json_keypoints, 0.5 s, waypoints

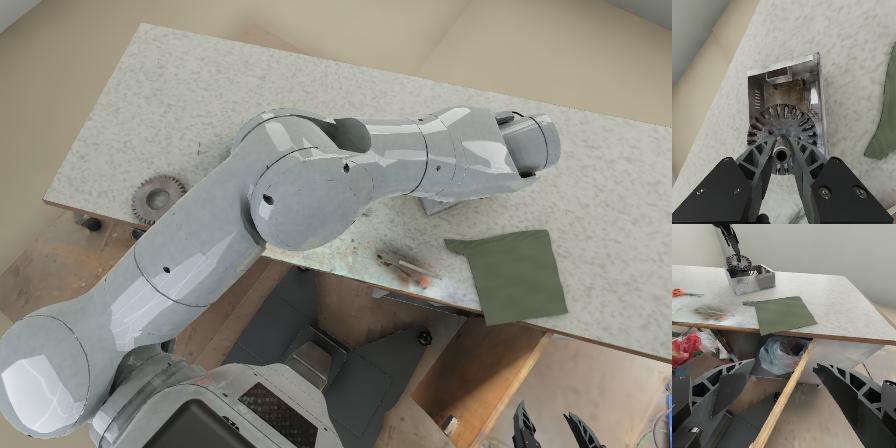R 260 -400 104, 74 32 -59, 42 -91 3, 79. L 597 -21 140, 40 14 -91, -55 -76 -35, 15. Camera 181 9 757, 23 17 -96, 58 -82 -1
{"right": {"points": [171.0, -438.9, 174.7, 239.5, -355.4, 102.8, 280.6, -445.2, 105.5]}, "left": {"points": [549.4, -36.7, 248.6, 587.5, -33.8, 133.5, 606.5, -7.2, 145.8]}}

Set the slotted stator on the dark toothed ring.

{"left": {"points": [552.4, -37.0, 267.6, 596.3, -28.7, 155.8, 607.1, -13.5, 162.9]}}
